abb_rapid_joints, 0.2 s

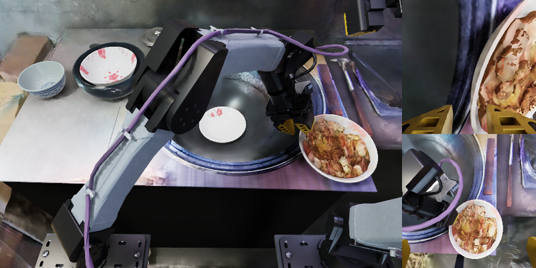R joints -12 76 98 -83 -6 -12, 273 -273 321, 49 0 -87, 2 -100 1, 93. L joints -48 141 117 -52 32 -26, 284 -216 41, -26 -50 -82, -35 -75 57, 24. Camera -105 13 559, 59 2 -81, 1 -100 -2
T_ROB_R: MoveAbsJ [-12.0,76.2,97.9,-83.2,-5.7,-12.1], vmax, fine, tool0;
T_ROB_R: g_MoveTo 93.0;
T_ROB_L: MoveAbsJ [-47.9,140.6,116.6,-52.1,32.0,-26.3], vmax, fine, tool0;
T_ROB_L: g_MoveTo 24.3;

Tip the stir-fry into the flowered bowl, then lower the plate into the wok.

T_ROB_L: MoveAbsJ [-48.4,141.9,117.1,-51.1,31.7,-26.5], vmax, fine, tool0;
T_ROB_L: g_MoveTo 24.2;
